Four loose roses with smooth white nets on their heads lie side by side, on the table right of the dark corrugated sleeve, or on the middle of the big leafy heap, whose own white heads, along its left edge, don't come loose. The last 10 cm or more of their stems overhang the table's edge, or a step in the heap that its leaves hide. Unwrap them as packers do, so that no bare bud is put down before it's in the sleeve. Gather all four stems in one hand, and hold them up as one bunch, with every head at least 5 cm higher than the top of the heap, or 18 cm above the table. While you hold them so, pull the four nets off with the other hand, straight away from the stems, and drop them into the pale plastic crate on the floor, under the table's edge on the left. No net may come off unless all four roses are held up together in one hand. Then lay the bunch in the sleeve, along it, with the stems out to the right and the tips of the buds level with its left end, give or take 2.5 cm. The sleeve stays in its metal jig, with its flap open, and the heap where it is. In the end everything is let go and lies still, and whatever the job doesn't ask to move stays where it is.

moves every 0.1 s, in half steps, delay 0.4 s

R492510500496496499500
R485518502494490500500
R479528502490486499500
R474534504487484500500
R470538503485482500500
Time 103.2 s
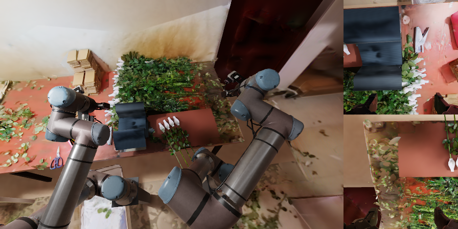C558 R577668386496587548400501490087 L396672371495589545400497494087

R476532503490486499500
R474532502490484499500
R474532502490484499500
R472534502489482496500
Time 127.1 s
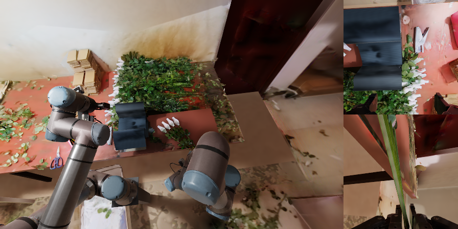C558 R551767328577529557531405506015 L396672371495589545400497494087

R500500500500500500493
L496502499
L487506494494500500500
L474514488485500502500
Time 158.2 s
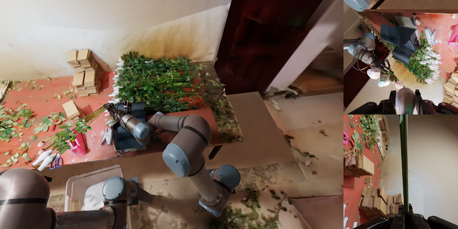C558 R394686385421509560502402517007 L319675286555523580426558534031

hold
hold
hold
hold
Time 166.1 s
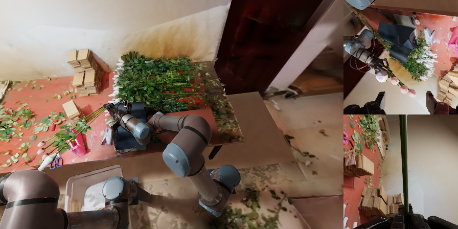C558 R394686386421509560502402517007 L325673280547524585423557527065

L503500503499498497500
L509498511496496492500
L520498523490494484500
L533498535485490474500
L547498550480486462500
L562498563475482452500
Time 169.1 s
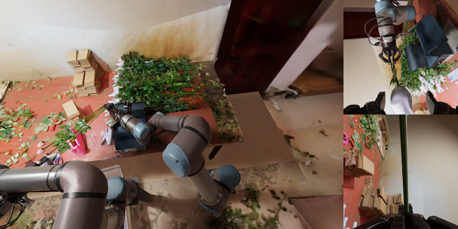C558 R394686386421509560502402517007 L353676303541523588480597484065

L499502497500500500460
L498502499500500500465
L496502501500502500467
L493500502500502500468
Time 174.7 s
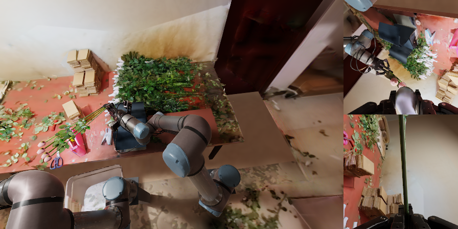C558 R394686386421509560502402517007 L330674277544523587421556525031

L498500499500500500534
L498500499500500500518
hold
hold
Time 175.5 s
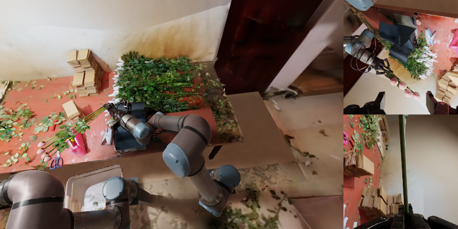C558 R394686386421509560502402517007 L330674277544523587421557525066

hold
hold
hold
R520508510498506499493
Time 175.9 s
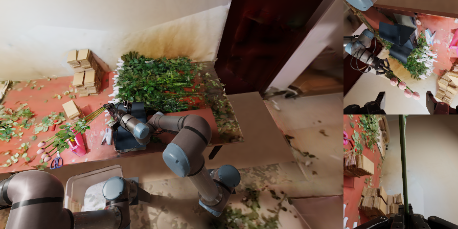C558 R394686386421509560502402517007 L330674277544523587422557525065

R572530537497518497493
R652562569494538494493
R747592594491560489493
R718580581490552491493
R783596579490566486493
R717570551493550489493
R778582541492562487493
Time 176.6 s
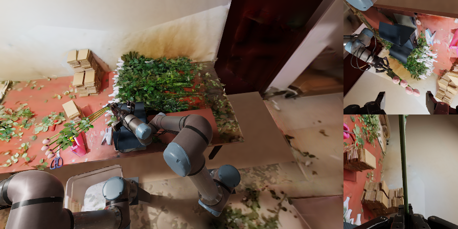C558 R399688388423510563502402518007 L330674277544523587422557525065

R716562526493548489493
R771570512492558487493
R706552504494544492493
R743556488493552489493
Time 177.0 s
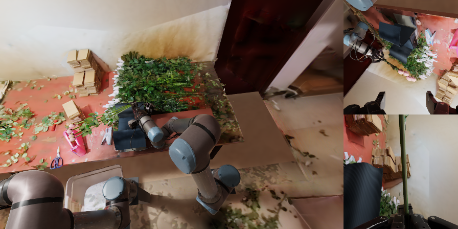C558 R432700399444517581502402522007 L330674277544523587421557525065

R743552474493552489493
R715544471495546490493
R657530474496534492493
R598516482497522495493
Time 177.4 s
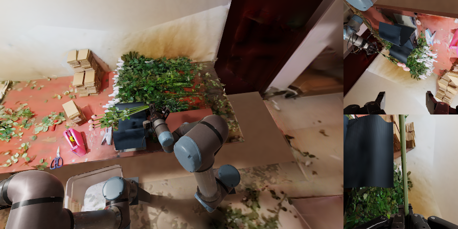C558 R461709402464522591502403524007 L330674277544523587421557525065

R554508490499512497493
R526502496
R513500498
R507500498
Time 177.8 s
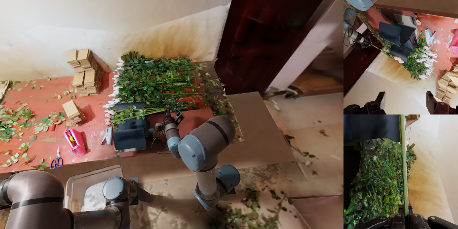C558 R484714399481525595503404526007 L330674277544523587422557525065

hold
hold
hold
hold
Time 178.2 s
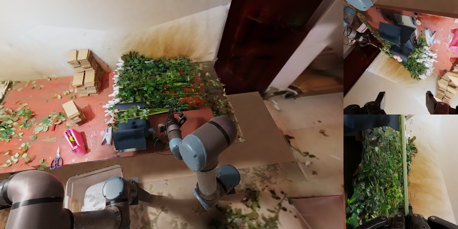C558 R490715398486526596503404527007 L330674277544523587422557525065

hold
R497508503
R493532508
R490568512501500498493
R487606515501500496493
R489640513
R494662506500498494493
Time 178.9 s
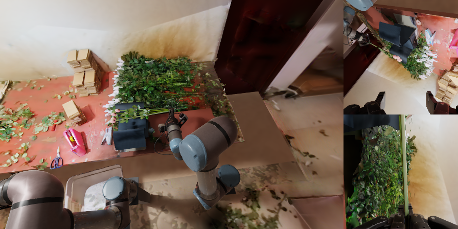C558 R491715398486526596504404527007 L330674277544523587421557525065

R499668497500498494493
R505656491
R506624487
R506584489
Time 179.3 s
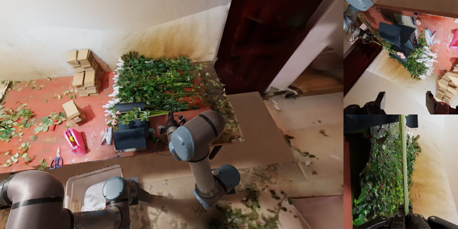C558 R490726400487525596503403526007 L330674277544523587421557525065

R504552493
R502528494
R501516498
R499508497
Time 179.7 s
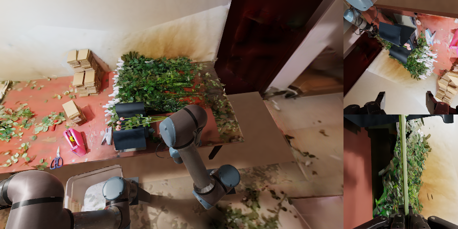C558 R490744399487526596501403526007 L330674277544523587421557525065

R498506499
hold
hold
hold
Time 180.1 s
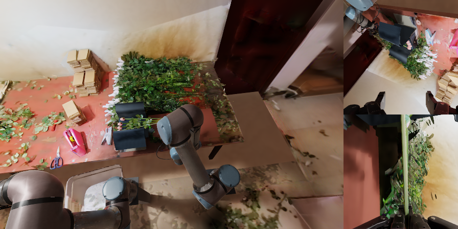C558 R490748398487526596501403526007 L330674277544523587421557525065

hold
hold
R500500500500500500540
R500500500500500500540
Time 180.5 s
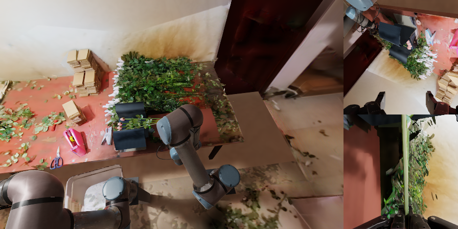C558 R490749398486526596500403526007 L330674277544523587421557525065

R500500500500500500540
R500500500500500500540
R500500500500500500540
R500500500500500500540
R500500500500500500540
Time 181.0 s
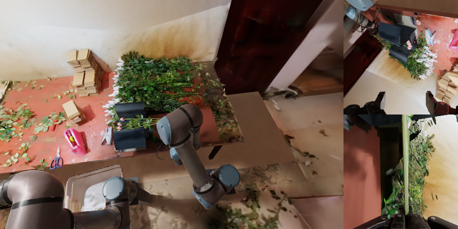C558 R490749398486526596500403526011 L330674277544523587421557525065

R500500500500500500540
R500500500500500500536
R500500500500500500524
R500500500500500500509
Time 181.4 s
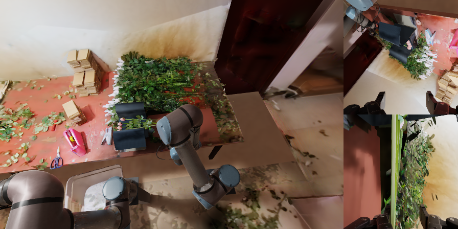C558 R490749398486526596500403526047 L330674277544523587421557525065

hold
hold
hold
R504500461
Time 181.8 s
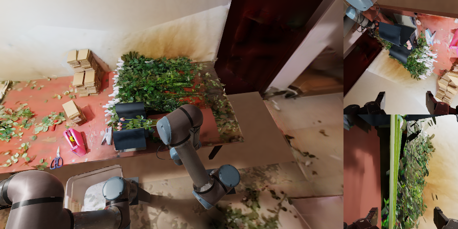C558 R490749398486526596500403526086 L330674277544523587421557525065

R514494389
R523490354
R522490371
R518492409
R512494447
R506496475
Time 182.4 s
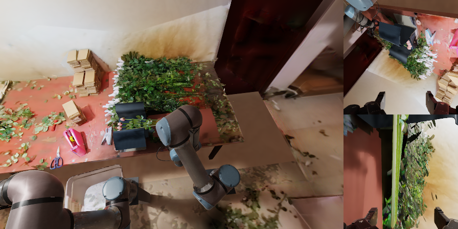C558 R490749394486526596500403526087 L330674277544523587421557525065

R504498487
R502498494
hold
hold
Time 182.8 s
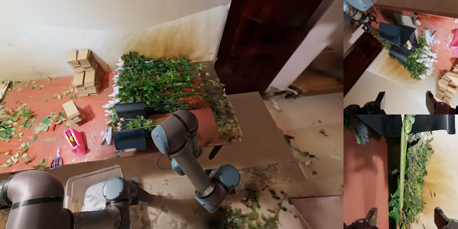C558 R492748381486526596500403526087 L330674277544523587421557525065

hold
hold
hold
hold
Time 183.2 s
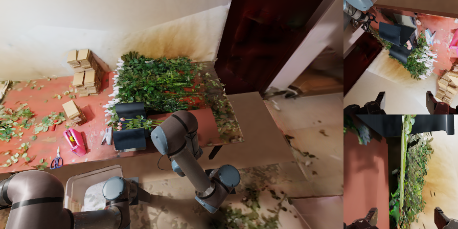C558 R493748380486526596500403526087 L330674277544523587421557525065

hold
hold
hold
hold
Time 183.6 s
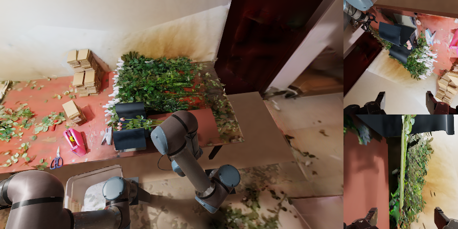C558 R493747380486526596500403526087 L330674277544523587421557525065

hold
hold
hold
hold
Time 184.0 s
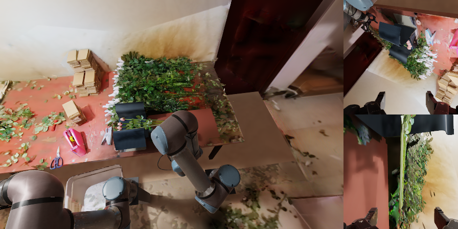C558 R493747380486526596500403526087 L330674277544523587421557525065

hold
hold
hold
hold
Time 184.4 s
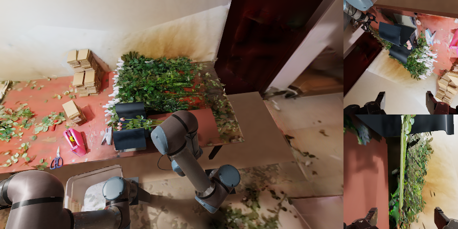C558 R493747380486526596500403526087 L330674277544523587421557525065

done
